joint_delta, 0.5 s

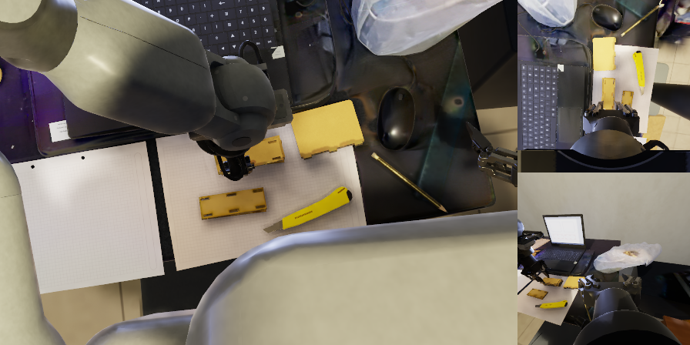R joints 44 -62 -107 138 42 -20 -18, 294 -328 191, 78 24 -59, 27 -96 -3, 89. L joints 138 87 -65 -106 -107 36 -12, 300 29 42, -1 0 -100, -99 -15 1, 35. Camera 103 13 1071, 16 -2 -99, -11 -99 0

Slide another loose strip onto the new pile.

L493483519400511472428489
